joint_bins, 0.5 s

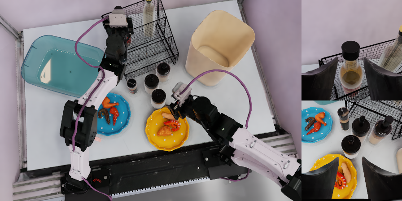R joints 40 55 34 -5 0 0, 242 -96 173, 69 59 -43, 65 -76 0, 49. L joints -29 127 96 35 -22 3, 595 47 252, 99 -13 7, -13 -99 -2, 54. Camera 25 17 1046, 26 -4 -97, -17 -99 -1

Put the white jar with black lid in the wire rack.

128 128 128 128 128 128 144 130 51 87 34 125 98 162
